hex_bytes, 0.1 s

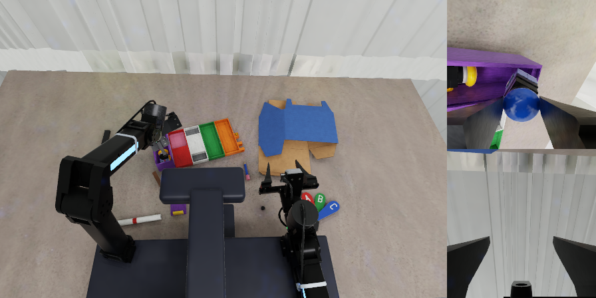R 188 713 345, -10 3 99, -99 2 -10, 84. L -242 799 514, -17 82 54, -44 -56 70, 40. Camera 945, 1 87 49, 100 -1 0

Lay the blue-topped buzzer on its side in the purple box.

8008008008008008000008137B48637BD7F5803FFF
